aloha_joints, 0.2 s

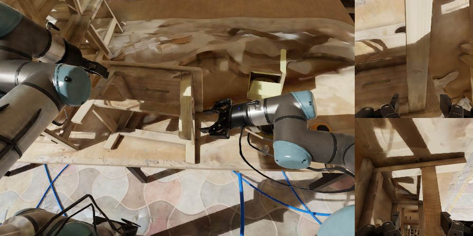R joints 90 -80 129 -142 -32 -89, 438 54 149, 2 85 -53, -100 0 -4, 66. L joints 89 -105 117 -128 -94 9, 482 415 299, 44 -7 -89, 17 99 1, 65. Camera 77 -3 761, 50 21 -84, 22 -97 -11
[1.554, -1.833, 2.035, -2.229, -1.634, 0.151, 0.74, 1.570, -1.398, 2.250, -2.473, -0.558, -1.560, 0.75]

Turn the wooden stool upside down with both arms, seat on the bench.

[1.563, -1.867, 2.183, -2.484, -1.653, 0.140, 0.75, 1.584, -1.363, 2.295, -2.564, -0.561, -1.545, 0.75]
